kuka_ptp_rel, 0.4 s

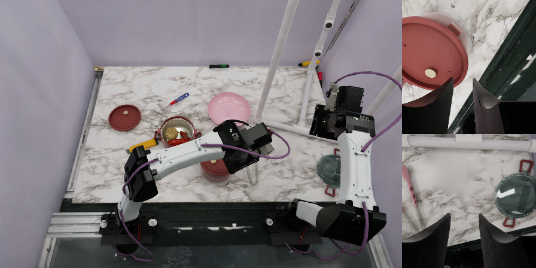R joints -15 68 74 -61 0 0, 259 -370 222, 54 -14 -83, -25 -97 1, 39. L joints -70 113 110 -70 -4 -1, 157 -70 168, 17 -25 -95, -92 -39 -6, 25. Camera -169 51 972, 49 -2 -87, -1 -100 1

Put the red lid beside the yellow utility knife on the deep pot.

R: GRIP(38.1)
L: PTP_REL {A1 -0.07, A2 -0.12, A3 -0.30, A4 0.17, A5 -0.01, A6 -0.06}
L: GRIP(26.1)
